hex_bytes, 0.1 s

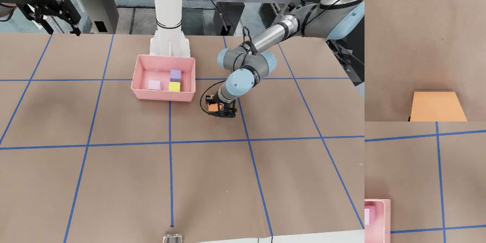R -378 342 473, 0 100 0, -100 0 2, 88. L 207 647 402, 1 95 31, -100 0 3, 59. Camera 698, 4 91 41, 100 -5 0

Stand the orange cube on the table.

8008008008008008000007C681D76A8097FB7FE000
